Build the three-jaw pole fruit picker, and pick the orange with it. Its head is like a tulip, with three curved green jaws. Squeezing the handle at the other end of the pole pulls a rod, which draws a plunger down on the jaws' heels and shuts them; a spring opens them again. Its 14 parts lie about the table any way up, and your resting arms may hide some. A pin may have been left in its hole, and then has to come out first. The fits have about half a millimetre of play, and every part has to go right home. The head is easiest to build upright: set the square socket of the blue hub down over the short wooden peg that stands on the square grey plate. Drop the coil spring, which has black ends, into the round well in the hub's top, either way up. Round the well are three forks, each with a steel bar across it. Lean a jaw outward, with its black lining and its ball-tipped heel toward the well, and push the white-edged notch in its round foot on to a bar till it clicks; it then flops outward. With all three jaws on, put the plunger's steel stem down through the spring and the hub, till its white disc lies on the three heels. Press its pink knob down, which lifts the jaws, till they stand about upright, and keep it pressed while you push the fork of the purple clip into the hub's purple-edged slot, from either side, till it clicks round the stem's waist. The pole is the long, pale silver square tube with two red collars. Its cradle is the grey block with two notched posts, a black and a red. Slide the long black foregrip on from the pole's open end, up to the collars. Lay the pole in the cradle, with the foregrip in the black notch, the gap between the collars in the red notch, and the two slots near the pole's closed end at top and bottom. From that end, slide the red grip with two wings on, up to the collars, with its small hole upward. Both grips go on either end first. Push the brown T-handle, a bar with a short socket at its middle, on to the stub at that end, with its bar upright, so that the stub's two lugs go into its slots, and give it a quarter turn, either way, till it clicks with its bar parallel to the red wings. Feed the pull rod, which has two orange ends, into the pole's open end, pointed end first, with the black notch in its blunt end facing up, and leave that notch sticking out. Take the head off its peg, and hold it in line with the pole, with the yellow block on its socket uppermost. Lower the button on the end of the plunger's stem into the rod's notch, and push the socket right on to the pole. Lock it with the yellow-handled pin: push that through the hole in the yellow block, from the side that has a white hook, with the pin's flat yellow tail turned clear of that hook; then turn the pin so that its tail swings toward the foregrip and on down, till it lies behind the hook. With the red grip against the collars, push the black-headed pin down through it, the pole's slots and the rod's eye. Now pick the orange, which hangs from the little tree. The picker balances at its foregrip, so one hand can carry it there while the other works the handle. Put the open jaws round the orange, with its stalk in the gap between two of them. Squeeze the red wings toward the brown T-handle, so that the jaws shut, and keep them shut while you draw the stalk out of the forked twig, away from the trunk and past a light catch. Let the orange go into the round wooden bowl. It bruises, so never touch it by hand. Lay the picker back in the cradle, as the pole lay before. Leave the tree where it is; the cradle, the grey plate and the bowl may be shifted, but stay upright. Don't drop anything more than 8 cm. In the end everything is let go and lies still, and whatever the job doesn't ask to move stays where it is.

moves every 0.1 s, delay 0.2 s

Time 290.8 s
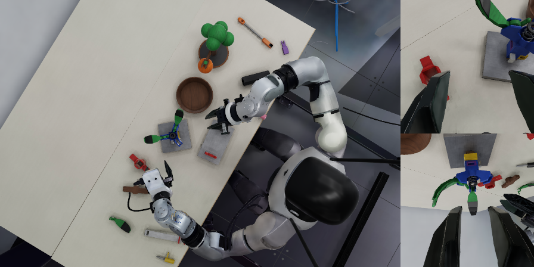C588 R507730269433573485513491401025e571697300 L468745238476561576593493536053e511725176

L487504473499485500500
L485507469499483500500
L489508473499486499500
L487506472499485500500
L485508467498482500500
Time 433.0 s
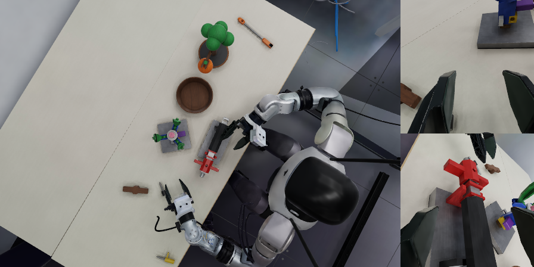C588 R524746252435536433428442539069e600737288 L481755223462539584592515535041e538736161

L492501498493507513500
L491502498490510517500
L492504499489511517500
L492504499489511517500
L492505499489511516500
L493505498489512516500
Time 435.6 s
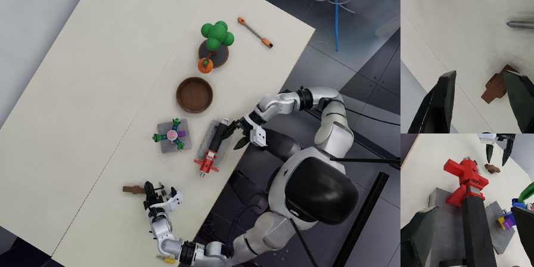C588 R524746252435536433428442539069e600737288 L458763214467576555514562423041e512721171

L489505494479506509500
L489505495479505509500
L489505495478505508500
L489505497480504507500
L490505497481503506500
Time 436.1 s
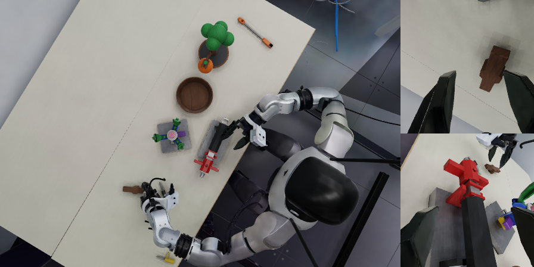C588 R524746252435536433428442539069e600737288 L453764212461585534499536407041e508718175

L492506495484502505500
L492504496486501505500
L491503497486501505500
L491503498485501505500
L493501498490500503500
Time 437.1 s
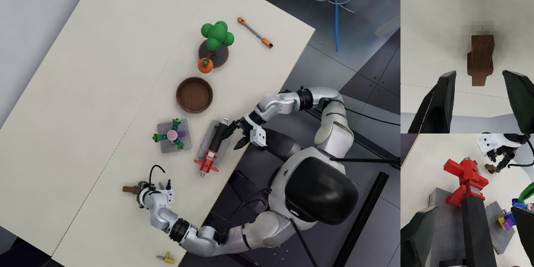C588 R524746252435536433428442539069e600737288 L448766209452588505491501400041e505717183

L498498503
L499499501
hold
hold
hold
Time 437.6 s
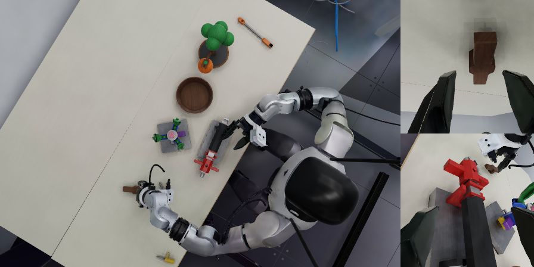C588 R524746252435536433428442539069e600737288 L447766210451587505491501400041e505717184

hold
L497506500
L495510500
L493512498
L495507498
L496506498
L496506500
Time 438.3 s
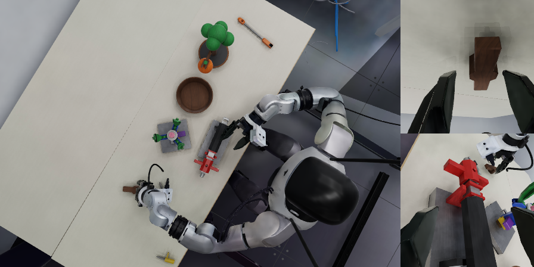C588 R524746252435536433428442539069e600737288 L446769210451587505491501400041e504717186

L495507500500499500500
L495507499
L495508499
L497506499
L498503498
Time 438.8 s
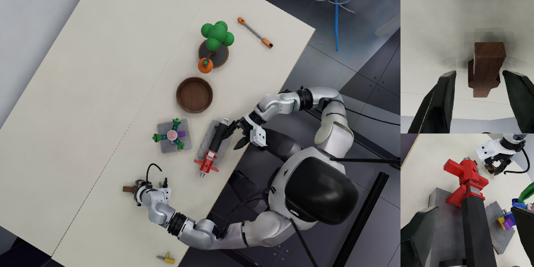C588 R524746252435536433428442539069e600737288 L444772210452587505492501400041e504718188

hold
L499500499500500500475
L499500500500500500475
L500500500500500500486
L500500500500500500489
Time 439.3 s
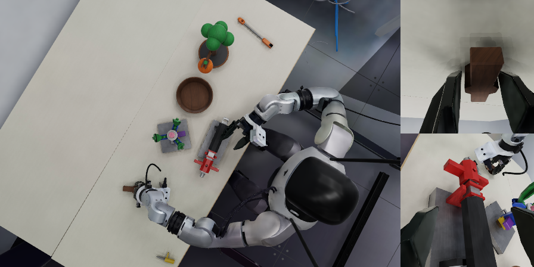C588 R524746252435536433428442539069e600737288 L444773210452587505492501400029e503718189

L500500501500500501489
L500500500500500500489
hold
hold
hold
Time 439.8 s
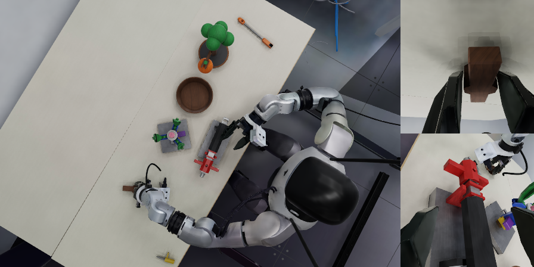C588 R524746252435536433428442539069e600737288 L443773210451587505492501400028e503718189

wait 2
L502487500
L504474500501499498490
L512473504506495492490
L519480506509492486490
L523486507512490483490
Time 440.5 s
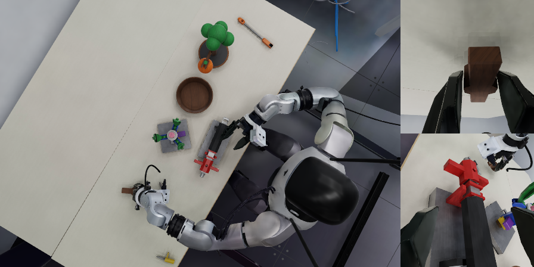C588 R524746252435536433428442539069e600737288 L445767209454588504495501400028e503716187

L524487506512489483490
L524489505512488483490
L524490505512488482490
L524491505513488482490
L525491506513489482490
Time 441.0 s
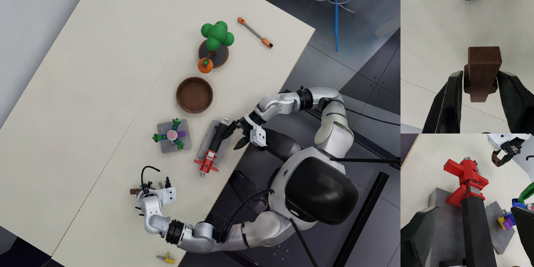C588 R524746252435536433428442539069e600737288 L454762210473596510512513402028e503715186

L525491507513489483490
L524489508513489483490
L524490508513488483490
L523490508513488483490
L523491508513488483490e507500483
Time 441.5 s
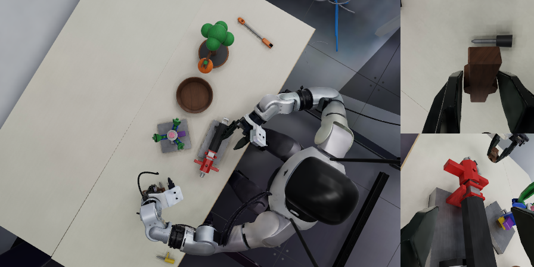C588 R524746252435536433428442539069e600737288 L466760211496598521534521408028e505717183

L523490507513488483490e507497481
L525493506512489482490
L527495509513489482490
L525494507513489482490
L523491507513488483490
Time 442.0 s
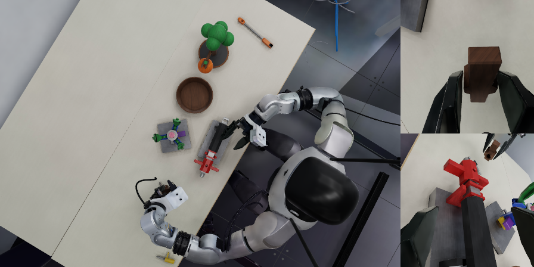C588 R524746252435536433428442539069e600737288 L477757213516592537556523420028e508718176

L522491507513488483490e510492481
L522491506512488483490e510489480
L524494506512489482490
L526497508513489481490
L523495506513488483490
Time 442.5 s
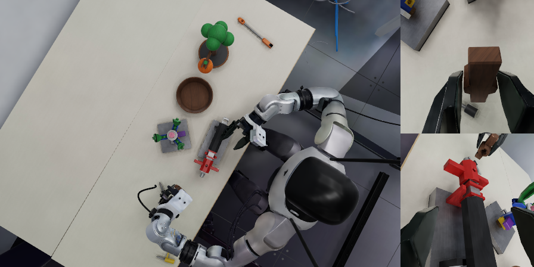C588 R524746252435536433428442539069e600737288 L487755215529579554574517435028e513717169

L520493506513487484490
L519493506512488484490e512493486
L516494506511489486490e510493488
L513496505509492489490
L511499506507495492490
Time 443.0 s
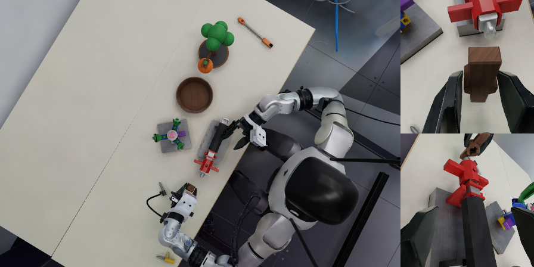C588 R524746252435536433428442539069e600737288 L497755217536561571587505451028e518718162

L507500506505496495490
L506501506503497496490
L507503505503497496490
L507503505503497496490
L507503505502497496490
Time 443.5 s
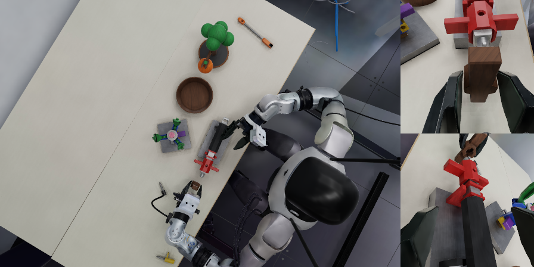C588 R524746252435536433428442539069e600737288 L501755220537552577590500457028e520718161

L504501504502498497490
L503500502
hold
hold
hold
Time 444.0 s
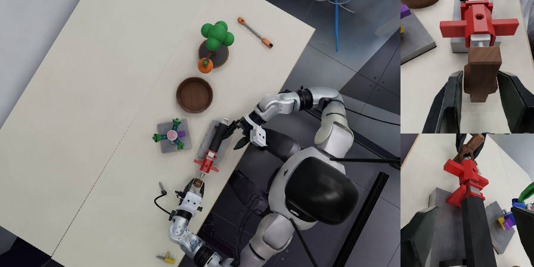C588 R524746252435536433428442539069e600737288 L503756221537549579591498459028e521719160

L503499498502497499490
L504497498503496501490
L502496499502497502490
L499495501502499502490
L498496501
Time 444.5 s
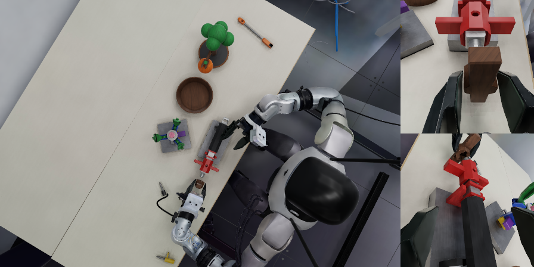C588 R524746252435536433428442539069e600737288 L505757221535548580592497462028e522718159

L498497500
L498498500
L498498500
hold
hold
hold
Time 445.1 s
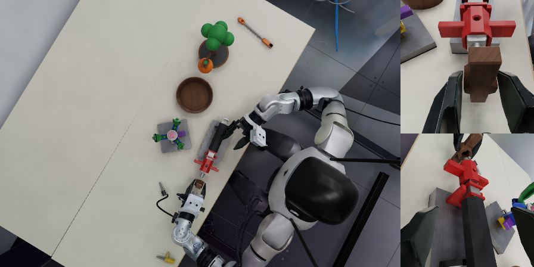C588 R524746252435536433428442539069e600737288 L504756221534548581593498463028e523718159

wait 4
L500500501
L501500503
L502500505
L504500507
L504501506
L505502506
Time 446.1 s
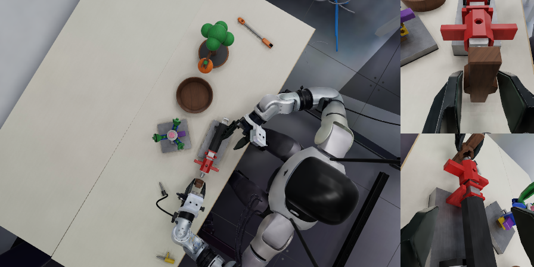C588 R524746252435536433428442539069e600737288 L504755222533547582593499463028e523718159

L505502506
L504502505
L504503505
L504502507
L505502506
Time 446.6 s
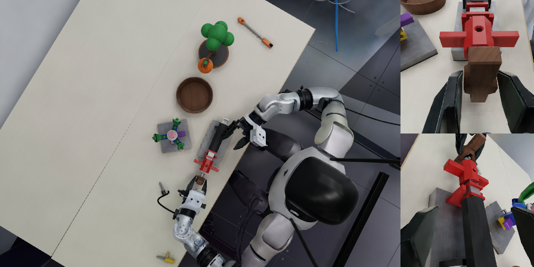C588 R524746252435536433428442539069e600737288 L505755224533547582593499463028e522718159

L505501507
L505501508
L504501506
L504501503
L504500503
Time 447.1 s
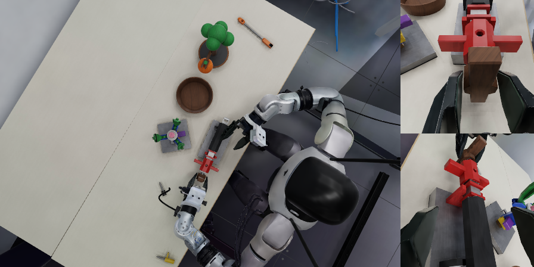C588 R524746252435536433428442539069e600737288 L506755226533548582593498464028e522719160

L504500503
L504500502
L504500502
L503500502
L502500501
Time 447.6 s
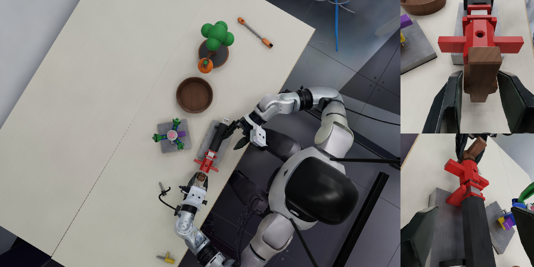C588 R524746252435536433428442539069e600737288 L506755227532548582593498464028e522719160

hold
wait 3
L500500499500499499490
L500500499500499500514
L500500500500499500505
L498499500
